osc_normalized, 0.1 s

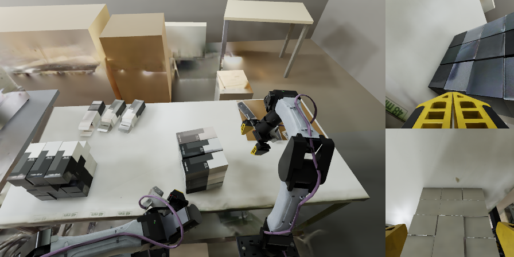R 354 -221 179, -1 42 -91, -99 -15 -5, 93. L 179 89 119, 84 -9 -53, 43 -48 76, 0. Camera -95 42 810, 65 -4 -76, -7 -100 -1

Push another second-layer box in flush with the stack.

[0.000, 0.000, 0.000, 0.000, 0.000, 0.000, -0.99, 0.007, -0.045, -0.012, 0.016, 0.008, -0.004, 1.00]
